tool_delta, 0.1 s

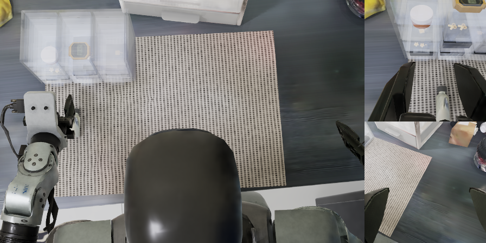R 277 801 160, -39 58 72, 89 4 45, 82. L -226 956 216, 1 58 82, 100 0 -1, 41. Camera 1043, 0 98 18, 100 0 0

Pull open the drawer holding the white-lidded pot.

R500500500500500500500 L500494498500499500501
